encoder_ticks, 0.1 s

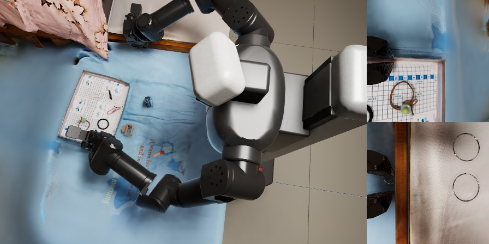R joints -52 -52 73 -82 -153 -31 -72, 470 -420 75, 0 -22 -97, -100 -3 0, 26. L joints -39 15 -35 -70 56 47 35, 634 121 88, 64 -4 -77, -7 -100 -1, 3. Camera 137 279 1263, 4 -26 -96, -99 -16 0
1453,1459,2880,1115,303,1690,1226,26,1607,2219,1651,1253,2687,2588,2448,3

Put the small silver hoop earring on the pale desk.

1451,1458,2880,1104,305,1683,1219,25,1607,2219,1651,1253,2687,2588,2448,0
